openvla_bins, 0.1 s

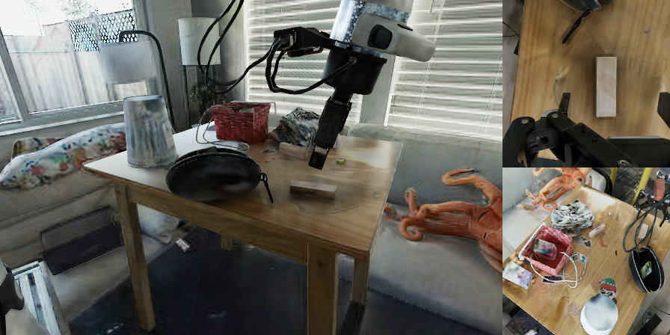R 111 -17 462, -22 86 46, 36 -36 86, 84. Camera 231, -2 -92 -38

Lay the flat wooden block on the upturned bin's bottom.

127 133 130 128 127 128 130
